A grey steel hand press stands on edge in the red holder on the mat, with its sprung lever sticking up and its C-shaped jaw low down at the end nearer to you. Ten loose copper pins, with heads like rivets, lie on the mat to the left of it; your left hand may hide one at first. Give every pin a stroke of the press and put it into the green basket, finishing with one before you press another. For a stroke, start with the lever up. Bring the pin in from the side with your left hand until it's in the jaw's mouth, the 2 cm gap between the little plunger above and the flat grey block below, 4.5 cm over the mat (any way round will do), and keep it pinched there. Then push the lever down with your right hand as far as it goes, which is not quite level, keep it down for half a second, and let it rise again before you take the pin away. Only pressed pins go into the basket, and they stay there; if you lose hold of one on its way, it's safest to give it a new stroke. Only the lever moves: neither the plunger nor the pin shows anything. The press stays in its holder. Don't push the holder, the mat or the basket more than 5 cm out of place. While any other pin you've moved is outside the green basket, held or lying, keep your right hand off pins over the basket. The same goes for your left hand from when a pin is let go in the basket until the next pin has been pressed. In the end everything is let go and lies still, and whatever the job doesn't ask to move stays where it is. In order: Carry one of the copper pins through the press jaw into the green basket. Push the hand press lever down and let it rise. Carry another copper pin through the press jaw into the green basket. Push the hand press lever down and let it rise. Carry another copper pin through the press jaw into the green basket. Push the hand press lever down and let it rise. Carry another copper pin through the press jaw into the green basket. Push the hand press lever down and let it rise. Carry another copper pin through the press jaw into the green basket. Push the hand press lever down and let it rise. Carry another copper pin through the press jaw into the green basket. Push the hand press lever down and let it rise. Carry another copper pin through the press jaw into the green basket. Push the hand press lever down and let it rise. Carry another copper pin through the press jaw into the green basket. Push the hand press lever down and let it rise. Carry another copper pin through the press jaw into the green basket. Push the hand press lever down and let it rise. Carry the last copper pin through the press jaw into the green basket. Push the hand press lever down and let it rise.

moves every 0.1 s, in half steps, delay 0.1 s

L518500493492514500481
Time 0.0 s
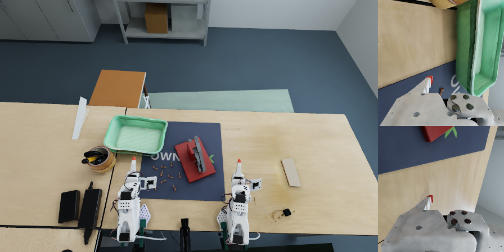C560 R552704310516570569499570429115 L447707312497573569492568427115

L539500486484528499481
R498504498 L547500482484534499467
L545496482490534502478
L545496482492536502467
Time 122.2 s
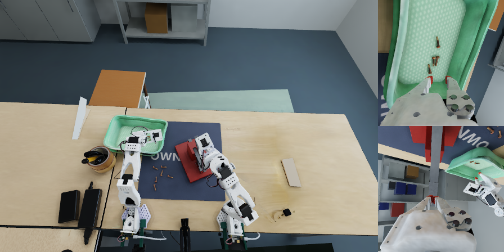C560 R510670323458552574587498550000 L452698350502585553516552416020

L543506442488516499500
L543508442486518499500
L541512438484520501500
L541512436486520501500
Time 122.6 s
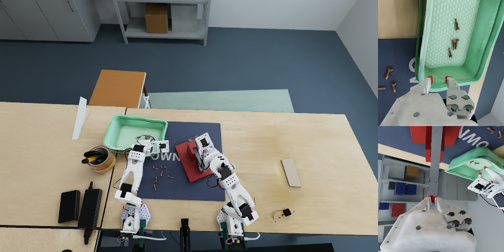C560 R510670323458552574587498550000 L461698338508588546504546411020

L526510459490512500500
L526512461488514501500
L535516448482520503500
L526512463488514503500
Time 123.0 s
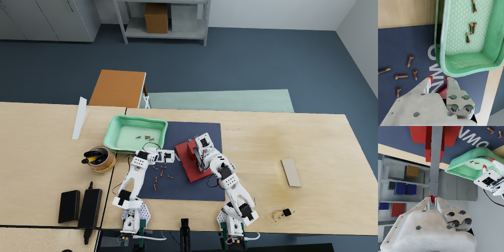C560 R510670323458552574587498550000 L468700329512592538493539408020

L517514473488510503500
L522518465484514505500
L524524461482516507500
L522526465482514509500
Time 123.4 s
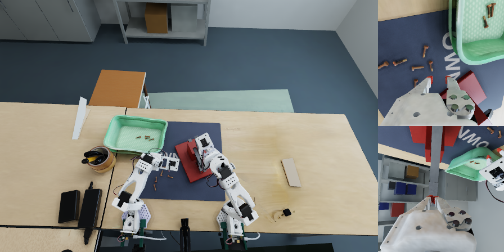C560 R510670323458552574587498550000 L472703322513595528482530406020

L517528469480510509500
L515530473479508511500
L513530477479508511500
L515528479483508511500
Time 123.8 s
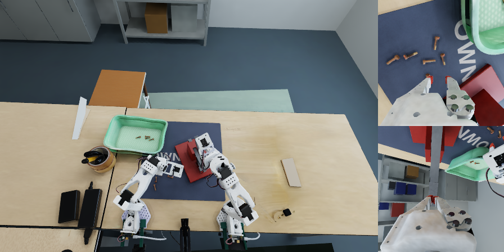C560 R510670323458552574587498550000 L476706317511598519475521405020

L513526481483506511500
L511524482483506511500
L511524484483506511500
L509526486483504513500
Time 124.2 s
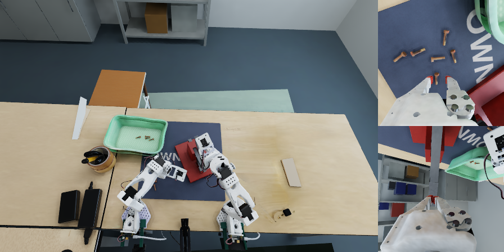C560 R510670323458552574587498550000 L478712313503600506469507405020

L506526492490502510500
L504524496494500504500
L502520498
L502516496
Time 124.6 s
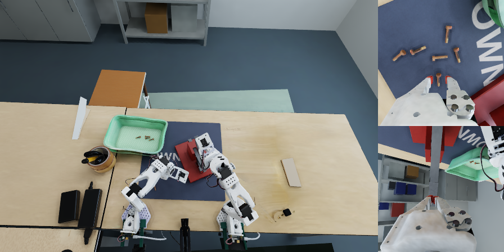C560 R510670323458552574587498550000 L479715312500600501468501405020

L500518494
L500520496
L498522494
L498518494
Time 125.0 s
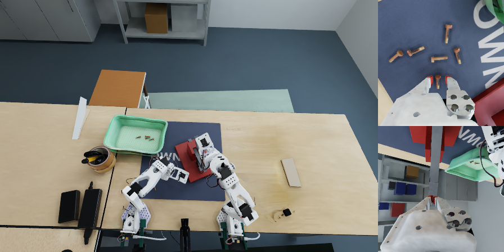C560 R510670323458552574587498550000 L480717312500600502468502405020

L498512494
L498508496
L500506496
L500506496
L500506496
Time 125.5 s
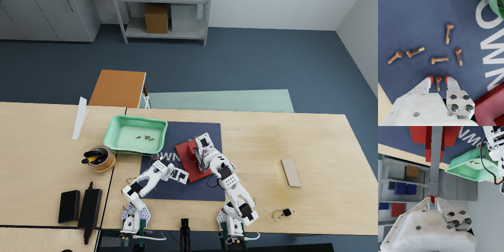C560 R510670323458552574587498550000 L479718312500600501468501405020

L500506496
L500504498
L500504498
L500504496
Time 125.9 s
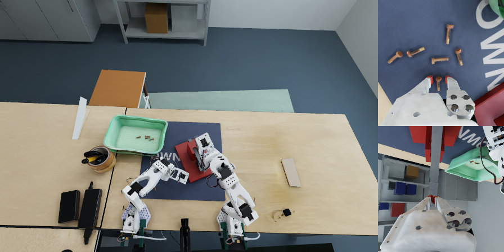C560 R510670323458552574587498550000 L480719312500600501468501405020

L498504498
hold
L498504498
hold
L500502498500500500480
L500502498500500500480
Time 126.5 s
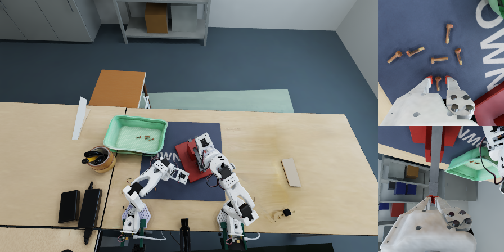C560 R510670323458552574587498550000 L480719312500600502468502405015

L498500498498500502489
L498500498498500502492
L498500498498500502492
L498500498498500502492
hold
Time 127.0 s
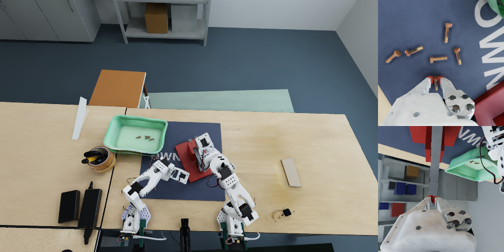C560 R510670323458552574587498550000 L480719313500600502468502405009

hold
hold
hold
hold
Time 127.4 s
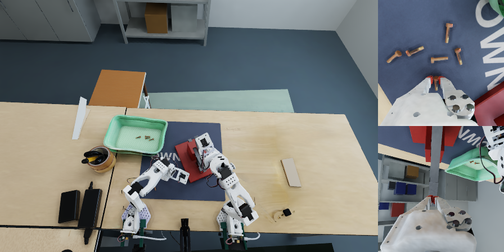C560 R510670323458552574587498550000 L480719312500600501467501405009

L502482500504502496492
L504464500508502492492
L522448505519510483492
L539436514529516473492
L549444516531518471492
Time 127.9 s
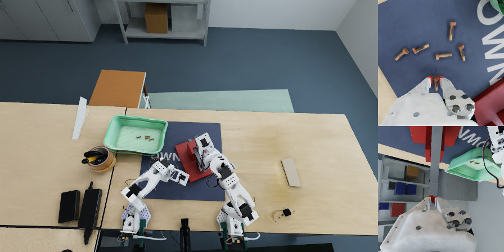C560 R510670323458552574587498550000 L481715310501600502464502407009

L553452521534516468492
L551464518532516467492
L547468514529516469492
L541470512527514471492
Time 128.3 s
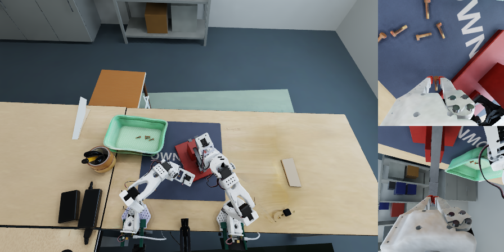C560 R510670323458552574587498550000 L490710313517597517457523413009

L539470512527514471492
L537470512527512469492
L536470510527510469492
L534470510527510469492
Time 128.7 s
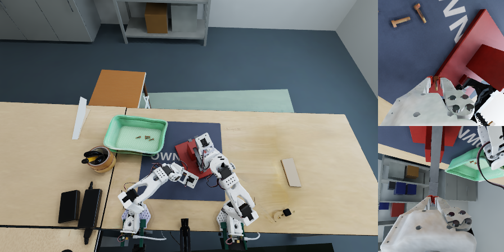C560 R510670323458552574587498550000 L497708314533590528456541420009

L532472510527510471492
L529472511527508471492
L527474511527508469492
L527478511527506471492
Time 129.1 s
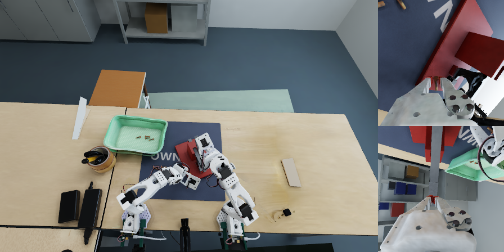C560 R510670323458552574587498550000 L502708316548579538459558430009

L525480511525506471492
L525482511525506473492
L525484513523506473492
L525484511523506475492
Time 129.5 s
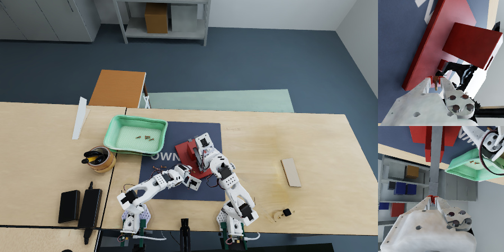C560 R510670323458552574587498550000 L507707317562564546468574441009

L525484511523506477492
L516484507515504485492
L514482507513502489492
L518476509515504487492
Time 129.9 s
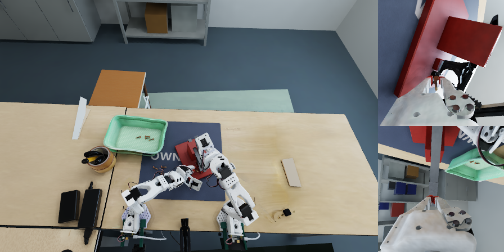C560 R510670323458552574587498550000 L510708319568554550474581448009

L520476511515504485492
L516474511513502487492
L518474509513502489492
L522474511513502485492
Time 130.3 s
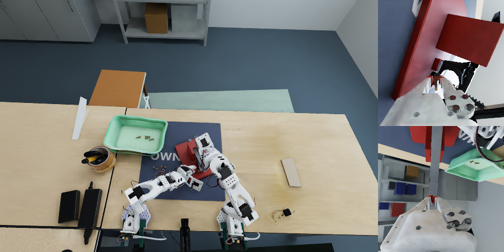C560 R510670323458552574587498550000 L511709319570551551475583450009

L520474511513502487492
L512474509511502488492
L510472506510502490492
L508474504508502492492
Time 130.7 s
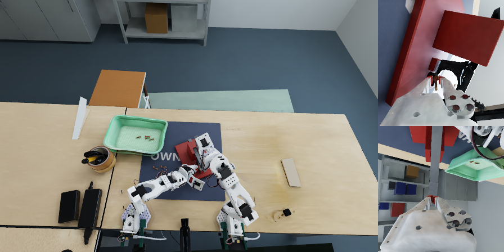C560 R510670323458552574587498550000 L513708320572547551477585453009

L508474504508500492492
L508474506508500490492
L504480504506500492492
L504484502504500494492
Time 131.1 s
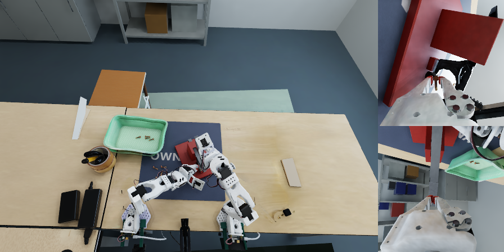C560 R510670323458552574587498550000 L514708320572546552478586454009

L502488502
L502492502
L500496500
hold
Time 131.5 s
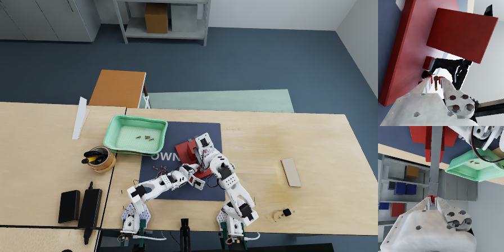C560 R510670323458552574587498550000 L514706320573544552479587455009

hold
hold
hold
R496514510
R491528522498502500500
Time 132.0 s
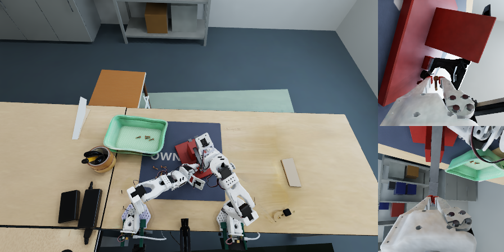C560 R510670323458551575587498550000 L514706321573543552480587456009

R488546533
R488554539496504498500
R490552532494504498500
R495556524490502494500
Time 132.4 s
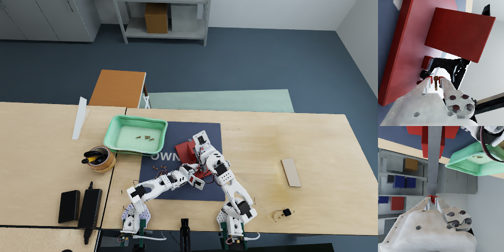C560 R507673329456545578586498550000 L514706321573543552480587456009

R499552516490502494500
R499550512490502494500
R502548510490502494500
R504546508488502493500
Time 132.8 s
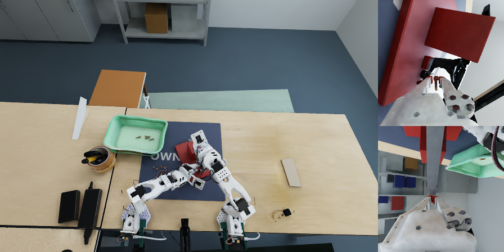C560 R505678332456544578587498550000 L514706321573543552480587456009

R504544506488502493500
R504542504490502494500
R504542504490502494500
R504542506488502493500
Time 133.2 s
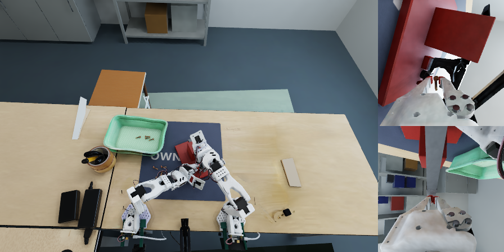C560 R504681333456544578587498550000 L514706321573543552480587456009

R504538504488502493500
R506532500488502493500
R506528498490502494500
R506528500490502494500
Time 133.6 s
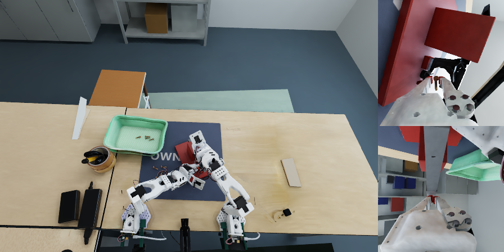C560 R504682334456544578587498550000 L514706321573543552480587456009

R506528500490502494500
R506528500490502494500
R504520500492502496500
R502512500
R502508500
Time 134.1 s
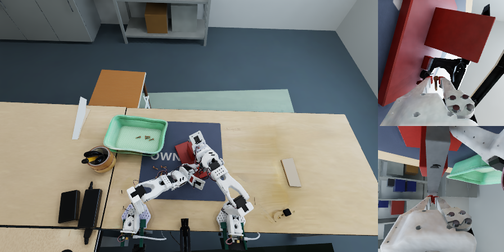C560 R504684334457547577587498550000 L514706321573543552480587456009

R502508500
R502508500
R502506500
R502506498
R502504500
hold
R505476488
R509448478
R507446482
R505430476514498507500
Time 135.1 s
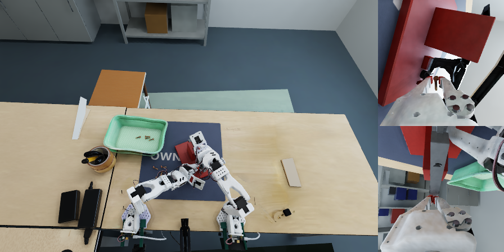C560 R506684331460555573587497549000 L514706321573543552480588456009

R510418462514496509500
R506422466516496509500
R503436472514496509500
R505438470514496509500
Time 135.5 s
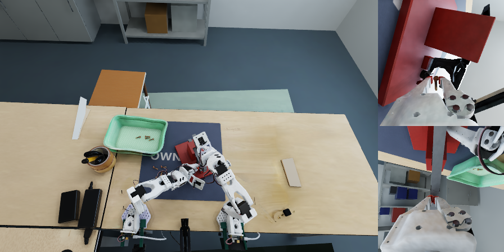C560 R509677326461556573587497549000 L514706321573543552480588456009

R503450480514496509500
R496462492516496509500
R494468496514496509500 L478498499500496502492
R496466494514496509500 L458494496498492504492
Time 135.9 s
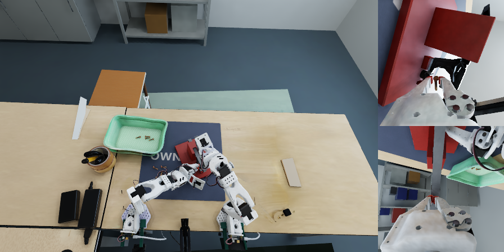C560 R511674323461557572587497549000 L514705320574543552480588456009

R496468494514496509500 L442490501494486510492
R494468496514496509500 L430488509489482514492
R496474496512498507500 L443490509491484512492
R498484496508498504500 L451486520492482510492
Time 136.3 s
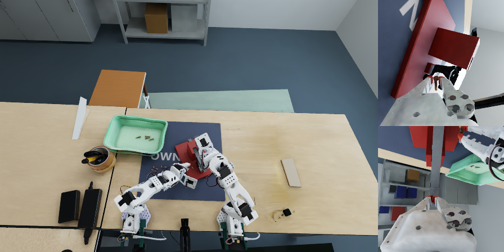C560 R510672323460555573587497550000 L503702320566548557480585451009

R500490498 L448476534492476510492
R500494500 L454474532496478508492
L454476536496478506492
L446484541492472508492
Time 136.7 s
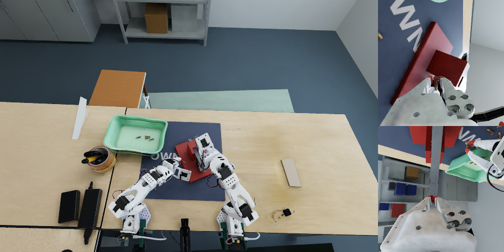C560 R510671323459553574587498550000 L494699325555555562482581444009

L458486534494478506492
L458490532492478506492
L446494539488474507492
L456500532490478508492
